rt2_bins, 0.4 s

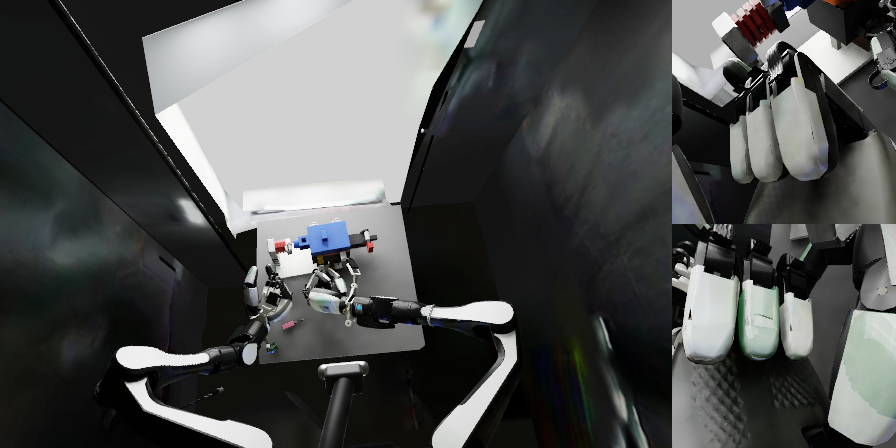R 441 57 73, 51 9 -86, 15 -99 -1, 16, tips 47 89 68, 52 50 74, 23 78 2, 36 76 -13, 48 75 -28. L 435 222 154, 89 46 2, 35 -65 -67, 32, tips 30 -105 65, 35 -51 71, 9 -85 -1, 27 -83 -16, 40 -82 -29. Camera 74 8 1189, 43 0 -90, -4 -100 -2

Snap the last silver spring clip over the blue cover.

0 125 127 129 128 128 128 255 128 128 128 128 128 128 128 128 128 128 128 128 128 128 128 128 128 128 128 128 128 156 128 128 128 128 129 128 128 128 128 128 128 128 128 128 128
